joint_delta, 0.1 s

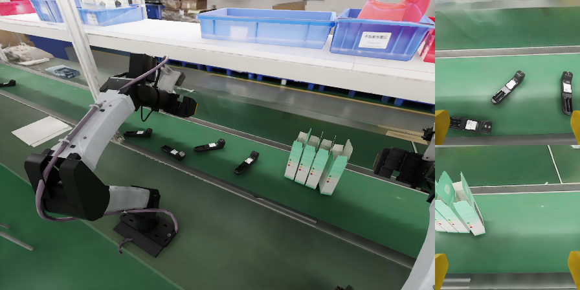R joints -18 51 64 -48 -16 -9, 274 -321 307, 84 2 -55, 1 -100 -2, 94. L joints 17 50 64 -46 16 10, 274 318 314, 86 -2 -51, -3 -100 0, 94. Camera -233 -110 636, 69 39 -61, 49 -87 0

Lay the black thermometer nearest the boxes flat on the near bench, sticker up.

L477501486500480492500
